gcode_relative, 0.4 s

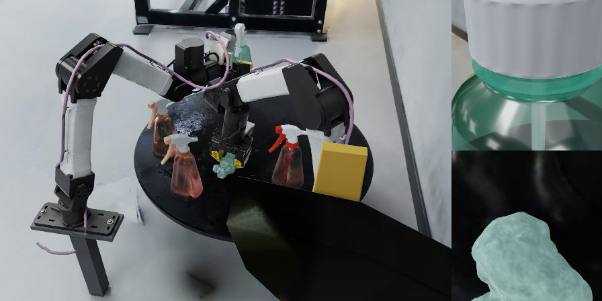R 234 -26 55, 8 13 -99, -21 -97 -14, 42. L 447 -20 237, 77 -63 -7, -63 -78 3, 61. Camera -655 -185 838, 76 14 -64, 18 -98 0

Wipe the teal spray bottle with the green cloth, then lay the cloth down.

T1 G91 G1 X-1.7 Y4.2 Z-9.9 A0.0 B0.0 C0.0 S38.0
T2 G91 G1 X-0.1 Y-1.3 Z1.0 A0.8 B-0.6 C-0.3 S55.8
